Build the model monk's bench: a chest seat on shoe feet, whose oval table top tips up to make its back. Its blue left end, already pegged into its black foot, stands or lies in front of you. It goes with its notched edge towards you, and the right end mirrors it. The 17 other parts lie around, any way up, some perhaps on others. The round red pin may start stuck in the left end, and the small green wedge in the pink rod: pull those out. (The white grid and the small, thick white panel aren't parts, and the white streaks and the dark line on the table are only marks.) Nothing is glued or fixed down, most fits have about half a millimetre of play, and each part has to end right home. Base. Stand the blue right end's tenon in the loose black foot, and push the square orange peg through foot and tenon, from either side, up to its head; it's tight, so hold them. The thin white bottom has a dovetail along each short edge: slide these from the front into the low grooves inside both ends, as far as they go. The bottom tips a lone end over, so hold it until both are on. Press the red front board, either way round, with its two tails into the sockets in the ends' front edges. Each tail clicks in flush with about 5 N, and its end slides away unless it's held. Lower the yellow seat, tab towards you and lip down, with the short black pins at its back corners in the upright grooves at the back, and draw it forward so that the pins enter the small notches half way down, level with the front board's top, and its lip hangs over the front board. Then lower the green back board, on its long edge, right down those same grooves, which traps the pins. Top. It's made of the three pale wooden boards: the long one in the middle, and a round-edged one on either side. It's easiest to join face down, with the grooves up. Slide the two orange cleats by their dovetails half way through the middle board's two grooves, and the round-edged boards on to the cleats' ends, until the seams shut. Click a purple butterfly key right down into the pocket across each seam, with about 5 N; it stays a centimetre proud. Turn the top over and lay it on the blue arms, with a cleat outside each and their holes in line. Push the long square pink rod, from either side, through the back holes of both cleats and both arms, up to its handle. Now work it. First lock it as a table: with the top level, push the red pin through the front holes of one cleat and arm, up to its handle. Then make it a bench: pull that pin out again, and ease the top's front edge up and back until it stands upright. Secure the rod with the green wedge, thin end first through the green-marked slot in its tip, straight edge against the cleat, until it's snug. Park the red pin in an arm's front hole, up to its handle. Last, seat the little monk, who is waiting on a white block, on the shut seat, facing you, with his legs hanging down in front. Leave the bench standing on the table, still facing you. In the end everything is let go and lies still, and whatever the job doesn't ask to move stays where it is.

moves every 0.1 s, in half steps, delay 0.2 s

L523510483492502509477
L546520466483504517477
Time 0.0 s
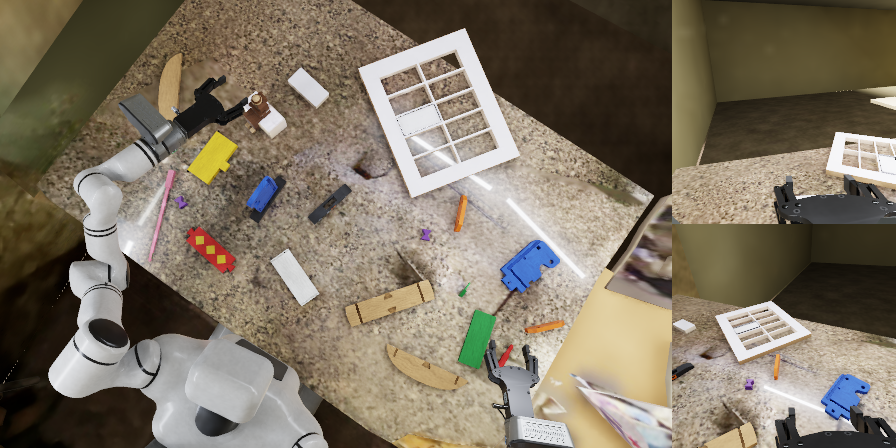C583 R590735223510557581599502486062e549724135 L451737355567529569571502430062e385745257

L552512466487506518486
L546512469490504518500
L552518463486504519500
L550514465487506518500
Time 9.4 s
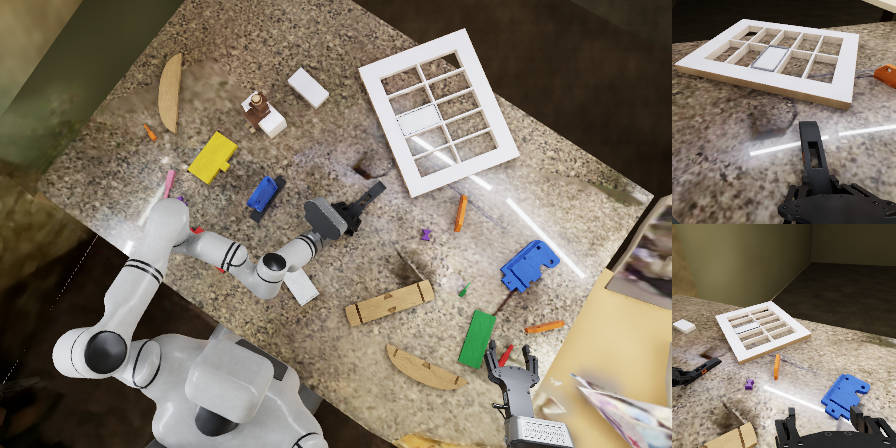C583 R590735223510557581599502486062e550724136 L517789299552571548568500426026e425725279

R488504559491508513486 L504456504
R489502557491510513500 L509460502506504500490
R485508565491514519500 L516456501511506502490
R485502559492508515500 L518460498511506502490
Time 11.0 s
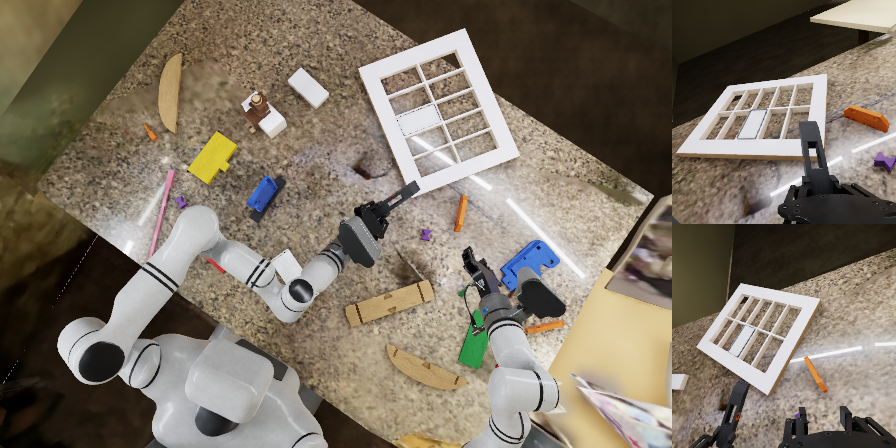C583 R576743269501579561573541445040e568709176 L533766296554560559556527422026e444711276

R471504560492512515500 L537482485513508504490e533474478
R471508560491514516500 L536482487513508504490e533470478
R469506556494512516500 L535478488513508504490
R481502534496508510500 L521486492509506502490
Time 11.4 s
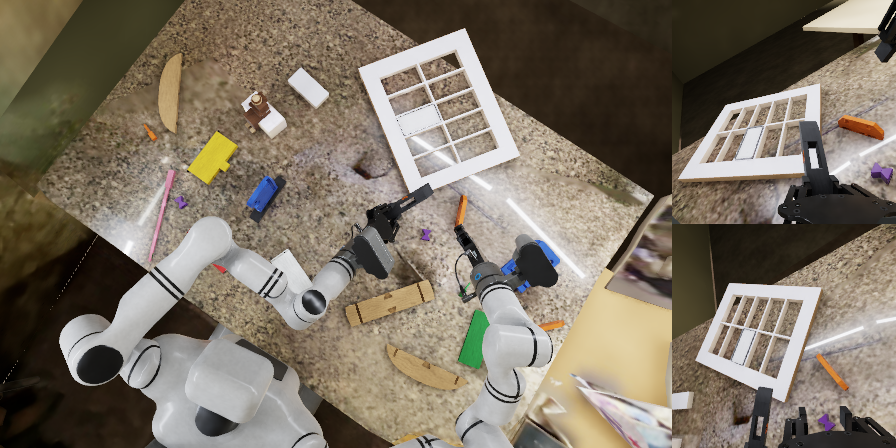C583 R572745280498583556561545435040e566706190 L540763295555555562551537422026e449708272

R484504526496506507500 L518492492507504501490
R484504526496508507500 L518492495507504501490
R483504528496508507500 L519490490507504501490
R487502523497506506500 L515492492504504501490e513482488
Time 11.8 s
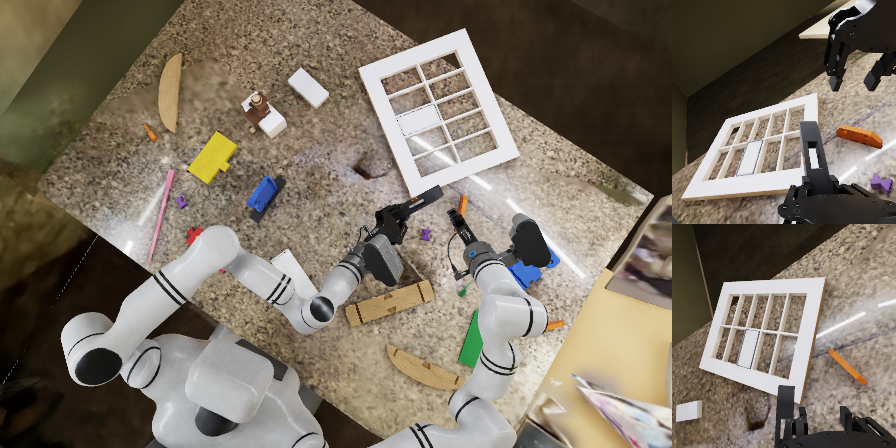C583 R568746288495585553553547429040e563703199 L544760294556552564548543423026e453705269

R490502518499504504500 L514494494504504501490e512480492
R492502515499504504500 L513490498
R492504515497504503500 L510492498503502500490
R491502513497504503500 L508496497504502501490
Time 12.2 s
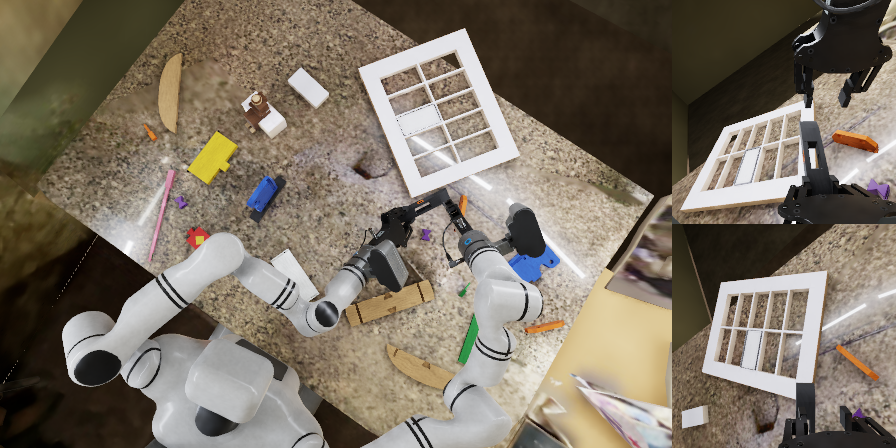C583 R566747292494585552548548426040e561702204 L546759293557550565546546424026e455703267

R491502513499502504500 L510496495
R495502512 L508496494
R497502506 L507498495
L504500496
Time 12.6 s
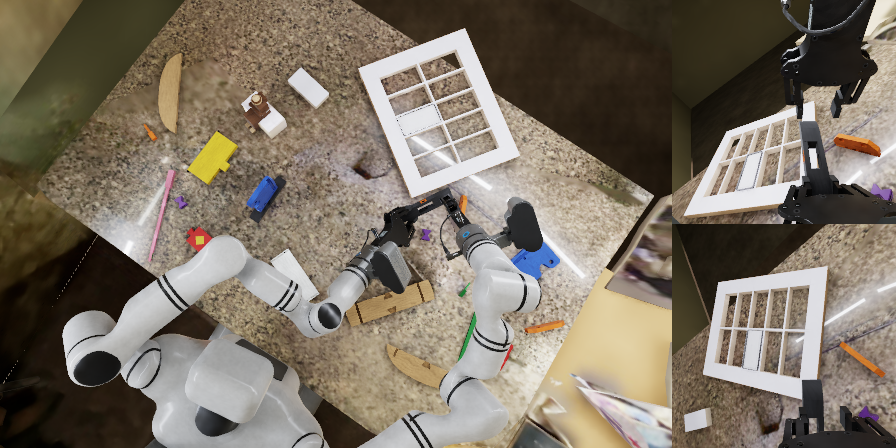C583 R564747294493586551545548425040e559701207 L548758293557549565545548425026e456702266

L503498497
L501498496e503490500
L501498496
L504496498
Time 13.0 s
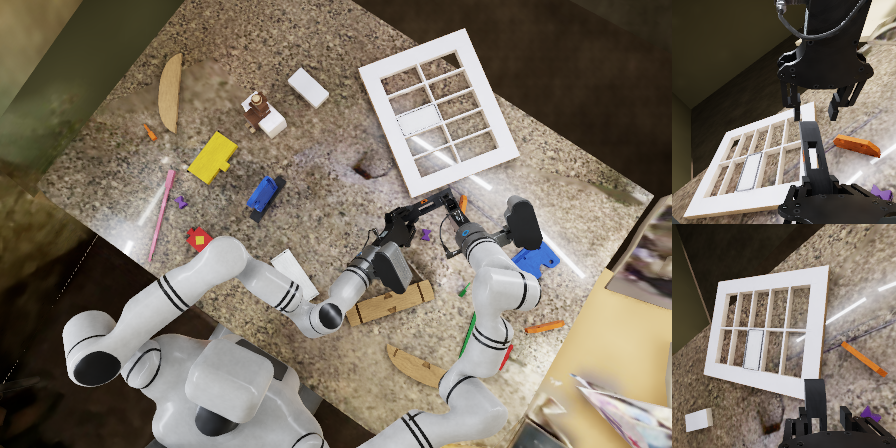C583 R564747294493586551545548425040e559701207 L548758293557549565545548425026e457702265

L504498498
hold
hold
hold
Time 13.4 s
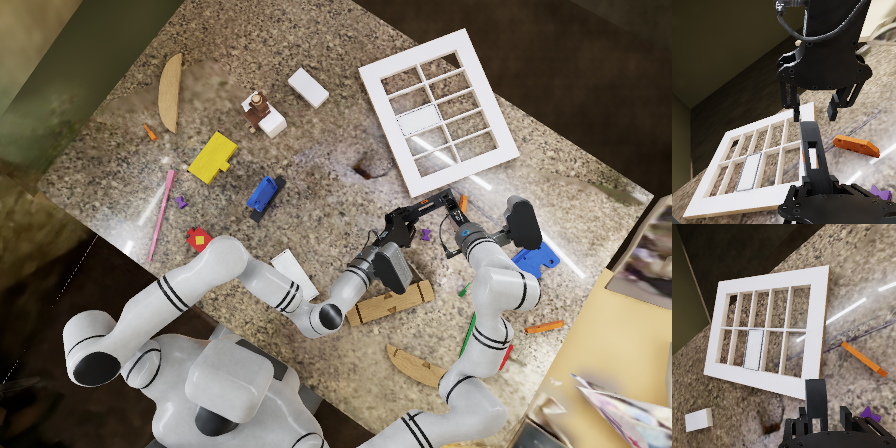C583 R564747294493586551545548425040e559701207 L548758293558549565545548424026e457701265

R497504503
R496510504
R496512504
R497512506
R497512506
R499512504
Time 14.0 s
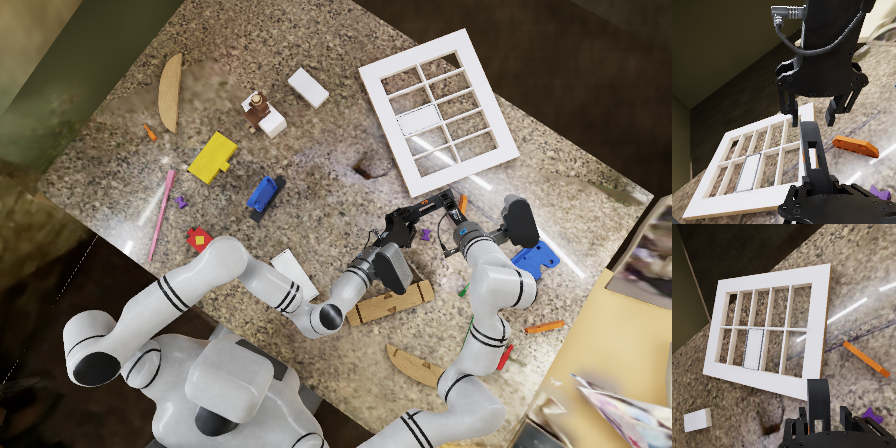C583 R563749295493586551545548425040e559702208 L548758292558549565545548424026e457701265

R497510506
R499512504
R496512504
R497512506
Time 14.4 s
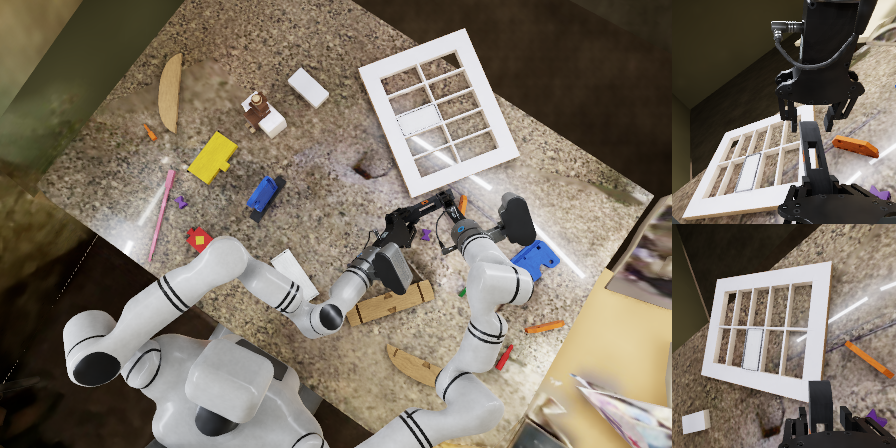C583 R563751297493586551545548425040e558703208 L548758292558549565545548424026e457701265

R499512504
R499510504
R500510506
R500512506
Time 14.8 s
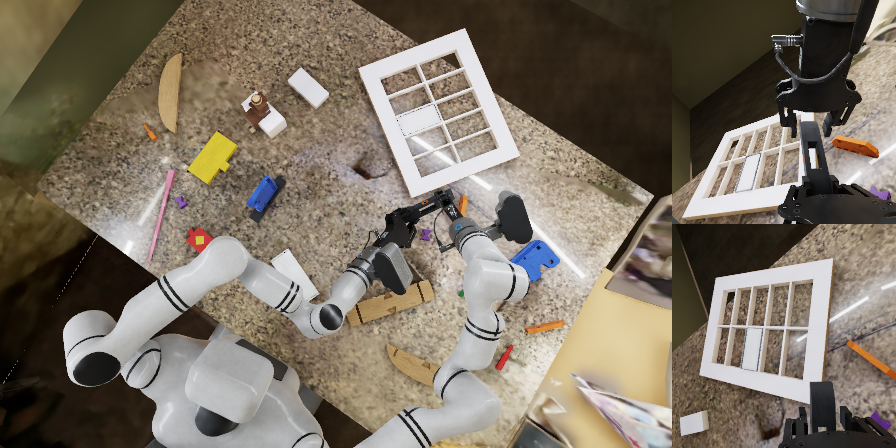C583 R562753298493586551545548425040e557704209 L548758292558549565545548424026e457701265

R497510506
R497510506
R499512507
R499510507
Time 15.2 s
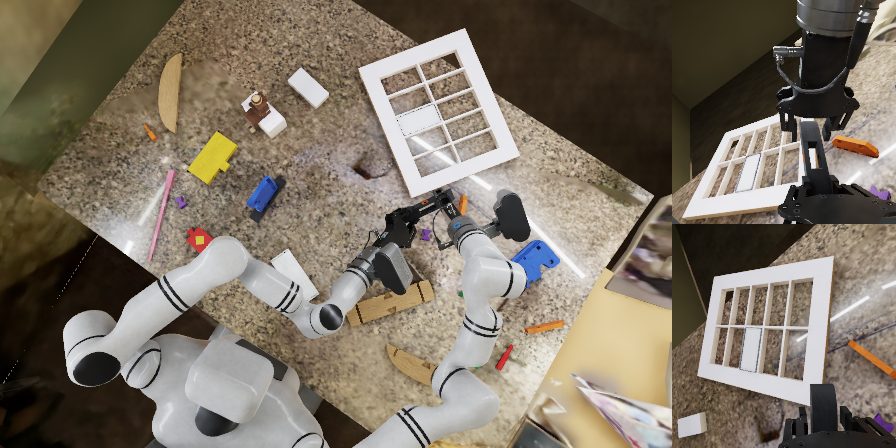C583 R562756299493586551545548425040e557705209 L548758292558549565545548424026e457701265

R497504503
hold
hold
hold
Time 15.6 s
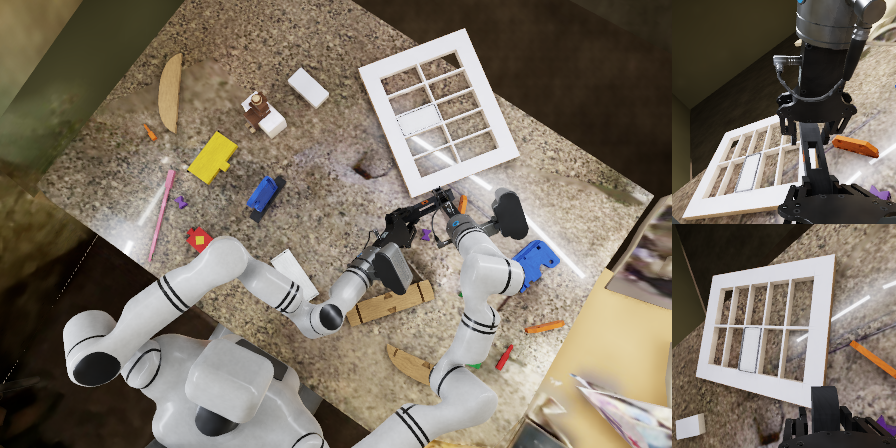C583 R562757300493586551545548425040e556705210 L548758292558549565545548424026e457701265

hold
R500500500497500500460
R500500500497500500460
R499498501500500500474
R499498501500500500475
R499498501500500500475
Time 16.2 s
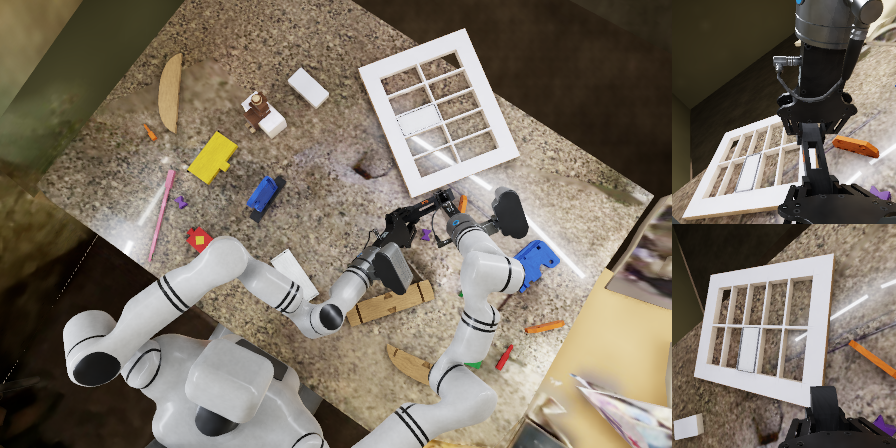C583 R562757300493586550545547424026e556705211 L548758292558549565545548424026e457701265

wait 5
L500500500501502501514
L500500500501502501513
L500500500500500500510
hold
hold
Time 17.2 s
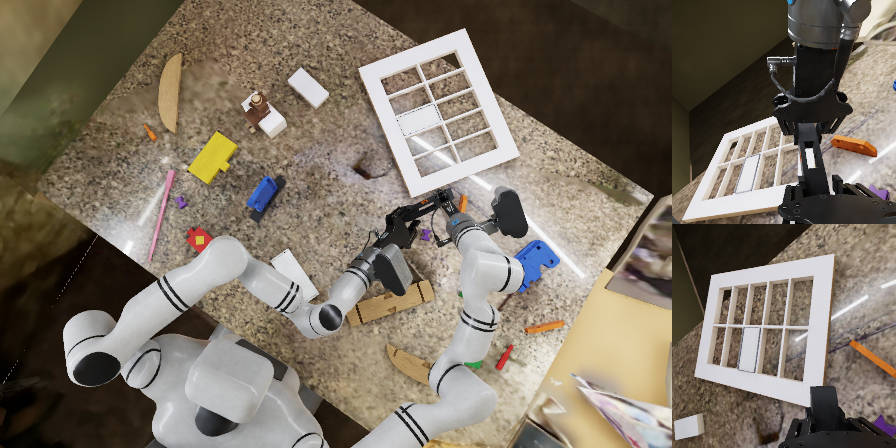C583 R562757300493586550545547424026e556704211 L548758292558549565543549424036e457701265

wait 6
R511514512500498500490 L484488485497500500500
R520528526499496499490 L466476469
R489534503490488493490 L448472480491504508500
R452532479482480490490 L437474495481508515500
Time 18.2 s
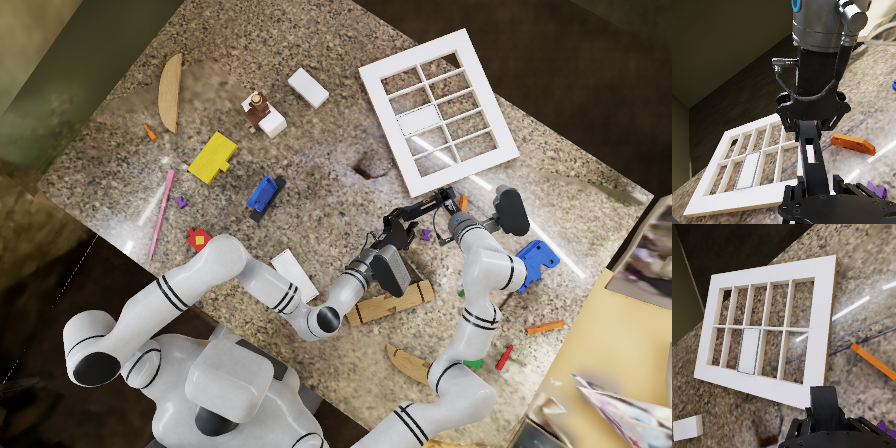C583 R564759301493587550546547425026e555704212 L546757290558550565544547424037e456700267

R453522477485482489490 L450476514484502509500
R453516474487484491490 L451482518489500506500
R446514465484484494490 L441492512486502509500
R437516460483482495490 L434488516485502511500
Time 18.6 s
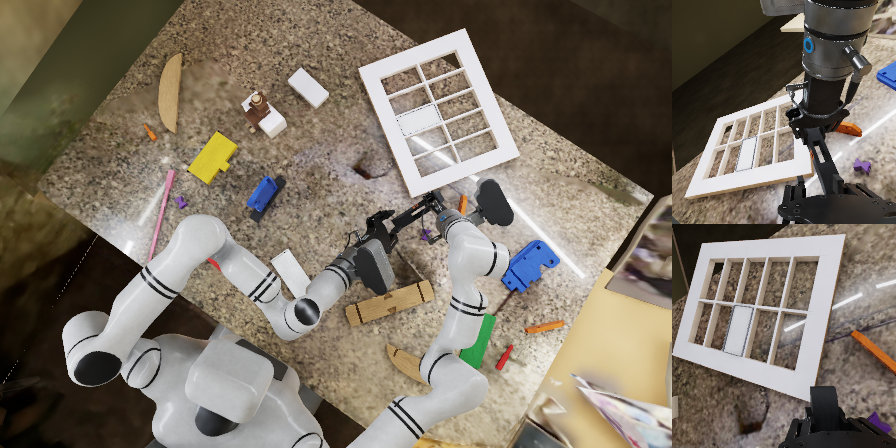C583 R557765298494591540556537426026e552704216 L536753288556561556538542417037e449693274

R460510475490488496490 L456490517492500506500
R459508474493490496490 L458492517493500505500e459500525
R451510462488488495490 L447498511491502508500e448500528
R441516455486484495490 L435498519488500508500
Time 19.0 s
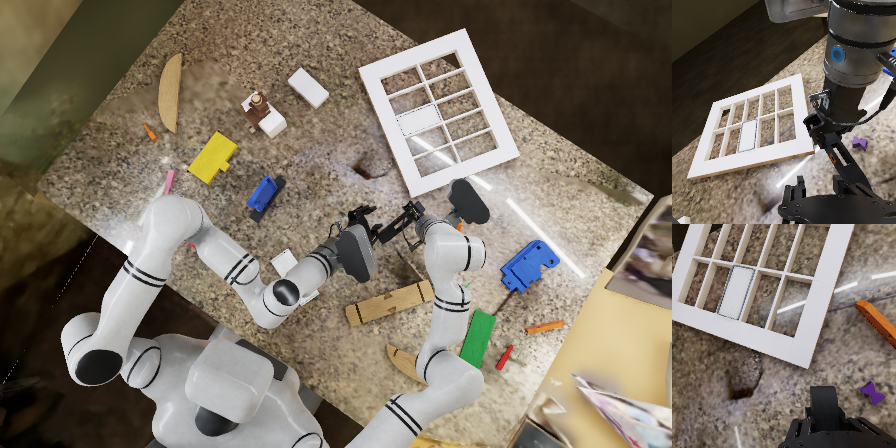C583 R547767292493595531564529429026e550706217 L526751289553568550533537413037e440689281

R460510472490490496490 L454498515492500506500
R459510471490488496490 L456496517493500505500
R450512463487486496490 L447498511492502506500
R439514457486484495490 L436496518491502508500
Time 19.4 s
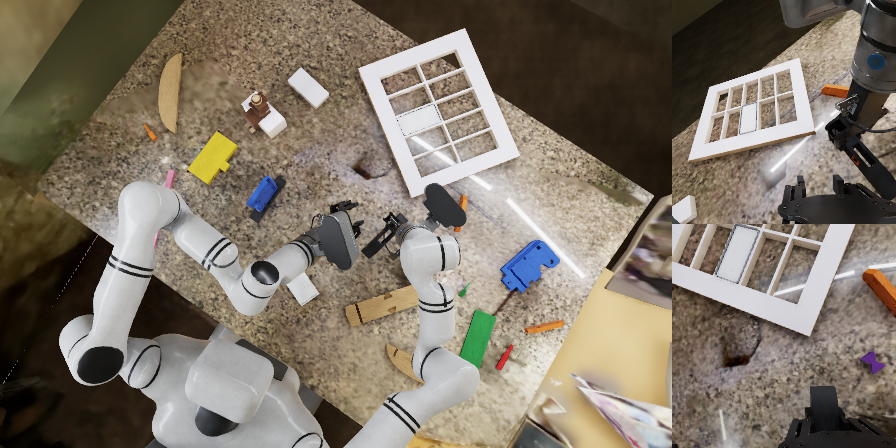C583 R538769285493597523570521432026e549708217 L516751291550574544530533410037e430688285

R459510471491490498490 L455498514493500505500
R459512471491488498490 L456498517493498505500
R454518462488486495490 L447500511492502506500
R442522457486484495490 L436498518489500506500
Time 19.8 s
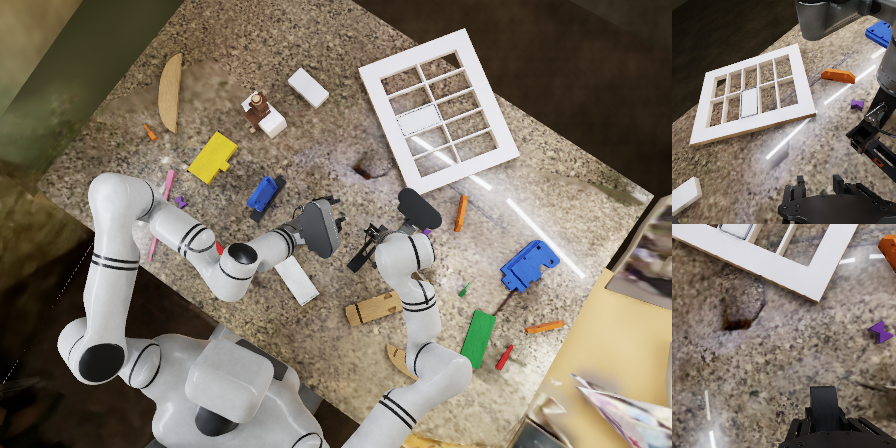C583 R528772278494599515576514437026e546709219 L506750293547579539527529408037e420686288

R460514472490488496490 L455498514493500505500
R463522472491486495490 L454498515495498503500e456506504
R460532464487484494490 L445500510492502506500e448508502
R455536463486484495490 L436506515491500508500
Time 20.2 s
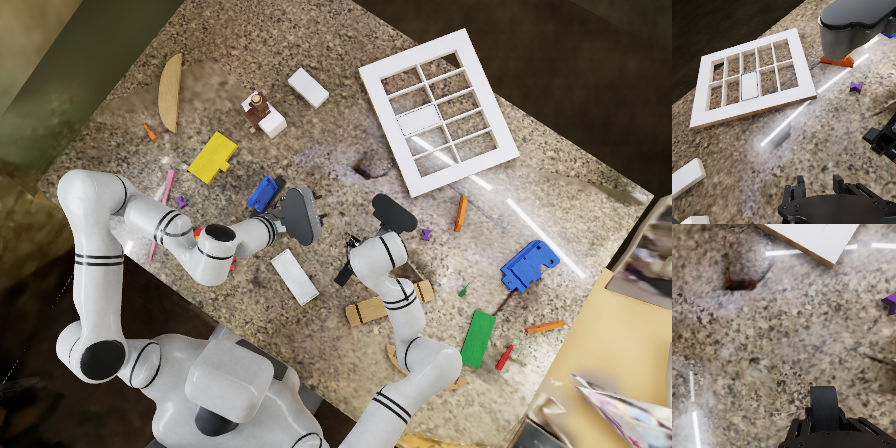C583 R519775271496600507582507443026e542712221 L496749294545583533525524406037e410685289

R467526474490488496490 L453502514493498505500
R485522487496494496490e497500503 L461500511495498503500
R497520497e504498498 L465500509495500503500
R501516501 L467500510
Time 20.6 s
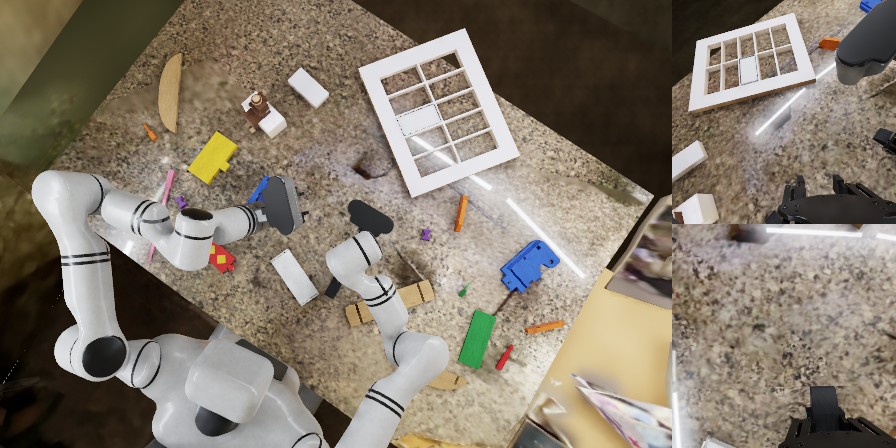C583 R512782265498600498587501450026e538714223 L486750296542586528523520405037e401685289

R503516500 L474500509497498503500
R501514499 L478502504
R500510500 L482500505497500503500
R501510499 L483502504
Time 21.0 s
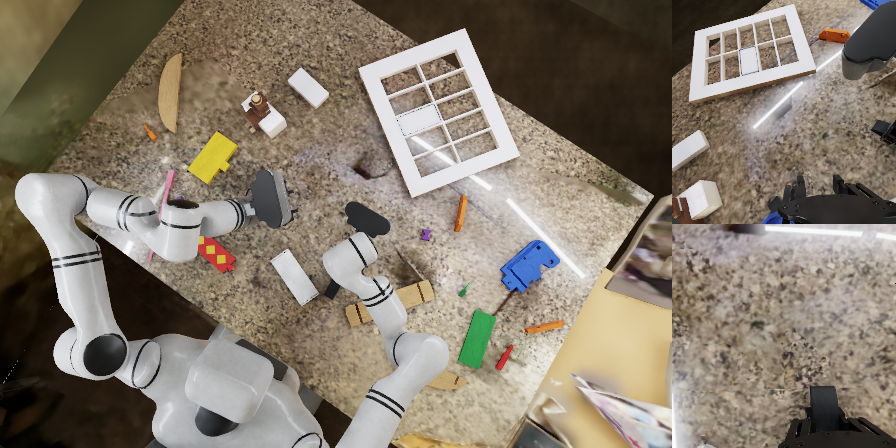C583 R512785265499600499587500450026e539715223 L481749297540588526522518404037e396685288

R501512499 L483500507
R501510499 L483502504499500501500
R500508500 L486500504
R501506499 L492500503
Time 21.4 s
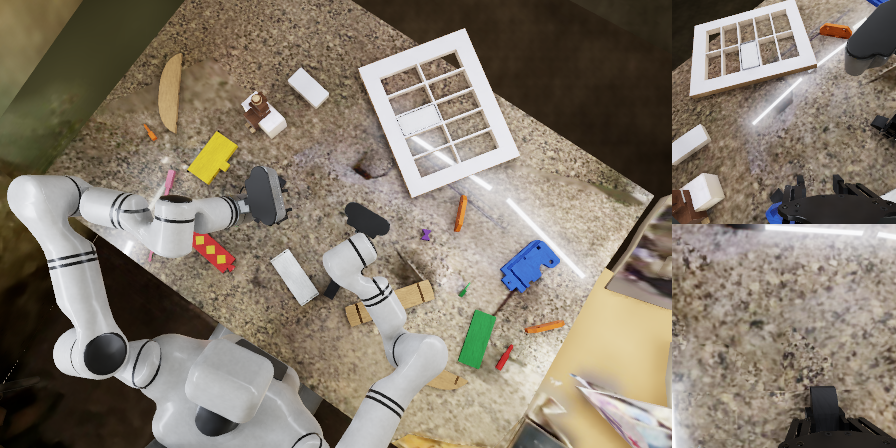C583 R512787265499600499587500451026e539716222 L477749298539589525521517404037e393684288

L496500502
hold
hold
hold
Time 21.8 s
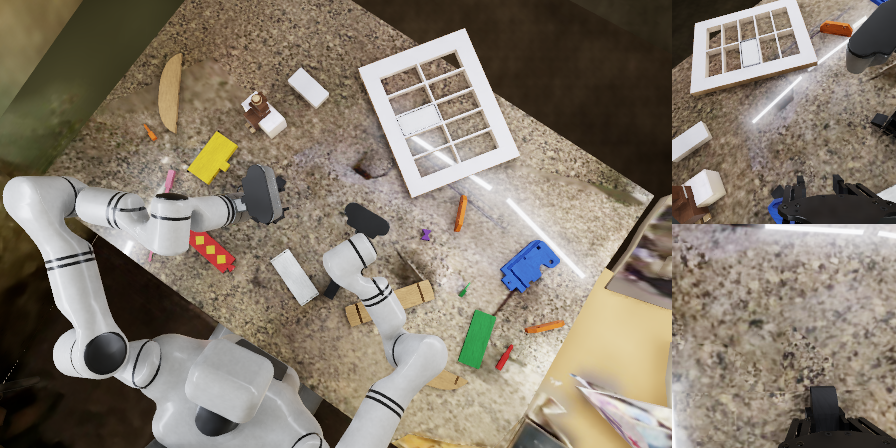C583 R512788265499600499587500451026e538717222 L476749298539589525522517404037e392684287

hold
R500504500
R500508500
R501510501501500499490
R501510501
R500510500
R500508500
R500506500
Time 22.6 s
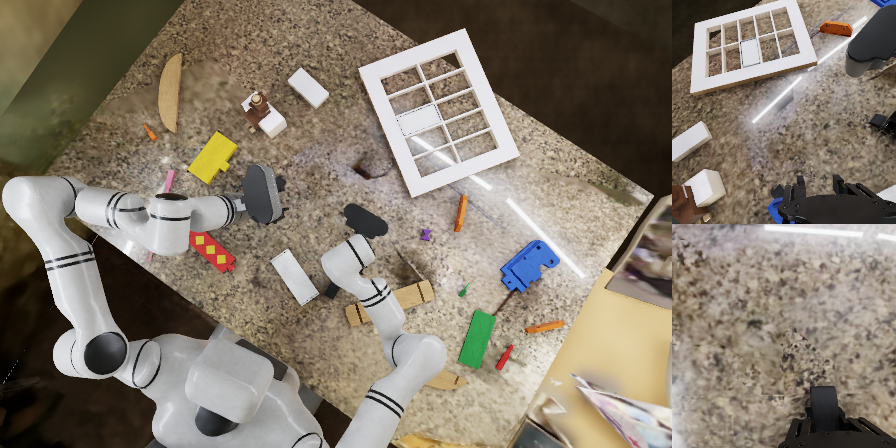C583 R512790265500600499587499451026e538717222 L476749298539589525522517404037e392684287

hold
hold
hold
hold
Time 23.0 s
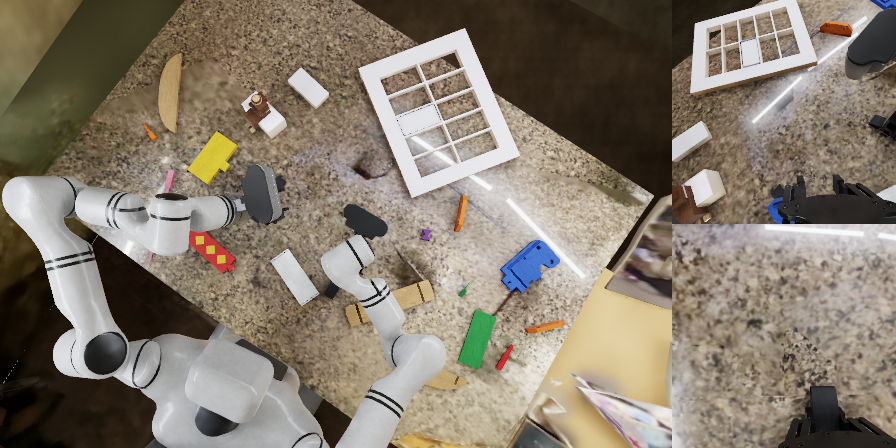C583 R512791265500600499587500451026e538718222 L476749298539589525522517404037e392684287

hold
R500500500500500500514
R500500500500500500510
R500500500500500500508
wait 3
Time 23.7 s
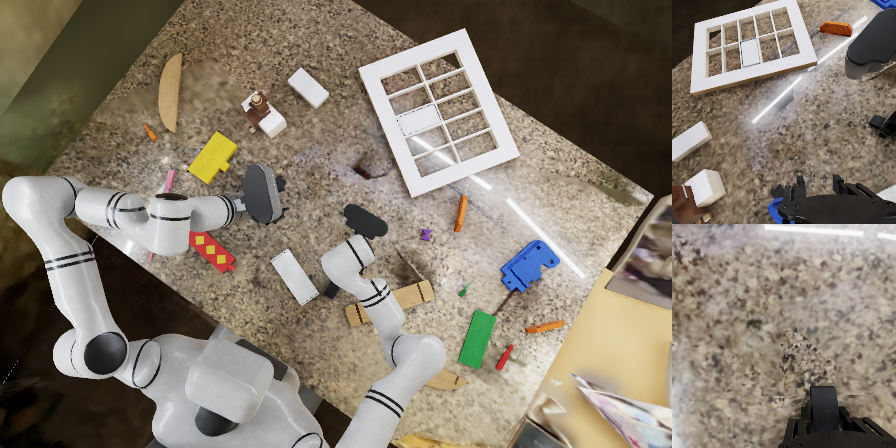C583 R512791265500600499587500451035e538718222 L476749298539589525522517404037e392684287

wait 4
R500476500
R500452500
R533438502504504498500
R565438499505510497500
R582456495505512494500
R578476494504510496500
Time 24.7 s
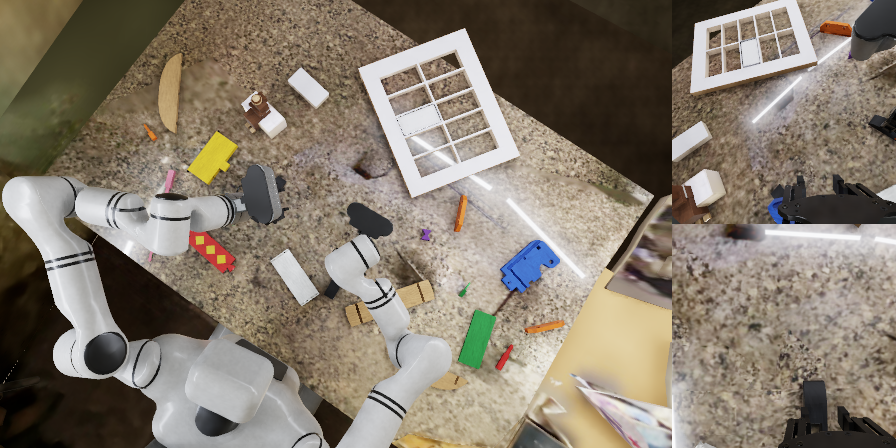C583 R515782265500600500586500449035e541714222 L476749298539589525522517404037e392684287

R576486493503508497500
R547492496501506499500
R547494496501508499500
R561496495503506497500e534482471
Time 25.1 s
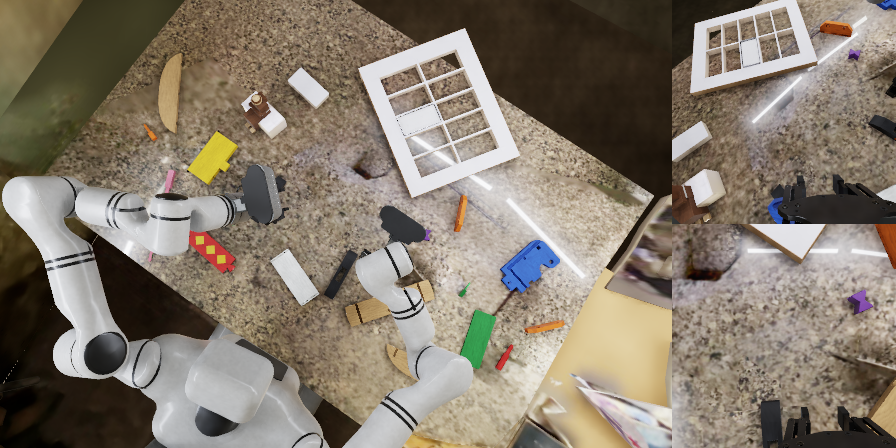C583 R530777264503600503583499444035e549711217 L476749298539589525522517404037e392684287

R577496491504510496500e539480465
R548494494504506498500
R548496494501506499500
R559498494504506498500
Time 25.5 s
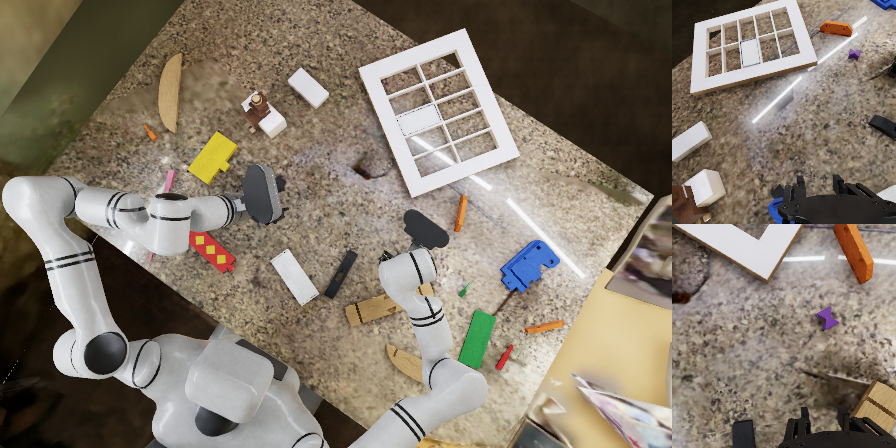C583 R541777263505600504580499441035e554708212 L476749298539589525522517404037e392684287

R576500490504510496500
R548500494503506497500
R547498496501506499500
R560500492504506498500
